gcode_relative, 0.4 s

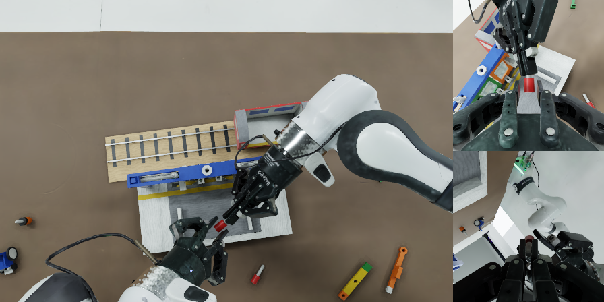R 419 -2 239, -68 66 -32, -67 -40 62, 8. L 396 26 242, 45 -43 -78, -79 -60 -12, 29. Camera 454 15 873, 15 -1 -99, 0 -100 1

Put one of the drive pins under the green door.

T1 G91 G1 X0.0 Y0.0 Z0.0 A0.1 B0.2 C0.0 S0.4
T2 G91 G1 X-0.1 Y0.2 Z-0.2 A0.0 B0.0 C0.0 S29.0
